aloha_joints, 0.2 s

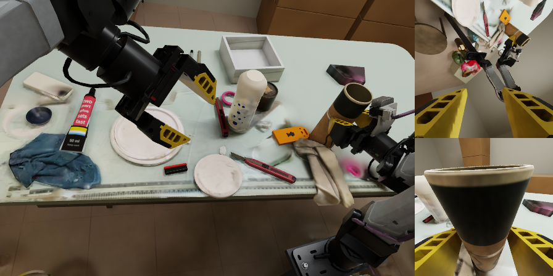R joints -55 86 12 51 -63 -20, 275 -432 109, 97 17 -17, 17 -98 0, 66. L joints -38 93 101 -77 47 -74, 189 -3 299, -27 -72 -64, 53 -66 53, 56. Camera -54 96 604, 54 -28 -80, -28 -95 14
[-0.663, 1.632, 1.755, -1.337, 0.822, -1.283, 0.60, -0.952, 1.497, 0.218, 0.887, -1.095, -0.346, 0.69]

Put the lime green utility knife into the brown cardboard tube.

[-0.663, 1.632, 1.755, -1.336, 0.822, -1.283, 0.60, -0.949, 1.510, 0.213, 0.915, -1.095, -0.332, 1.00]
